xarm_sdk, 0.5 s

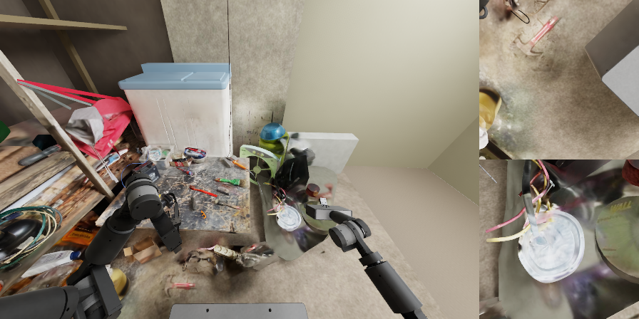R 628 -392 73, 75 1 -66, -3 -100 -4, 86. L 420 248 163, 1 0 -100, -72 -69 -1, 86. Base. Head 0 37. Camera 147 -1 754, 79 -1 -62, -1 -100 0
right.set_servo_cartesian([627.7, -392.4, 73.1, -176.6, -48.3, -4.2])
right.set_gripper_position(850)
left.set_servo_cartesian([420.1, 248.1, 163.5, -179.6, -0.3, -46.4])
left.set_gripper_position(850)
base.move(0.0, 0.0, 0.0)
head.move(0.0, 37.4)

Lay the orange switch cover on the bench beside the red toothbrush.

left.set_servo_cartesian([420.2, 248.3, 163.6, -179.6, -0.3, -46.4])
base.move(25.0, -0.3, -1.3)
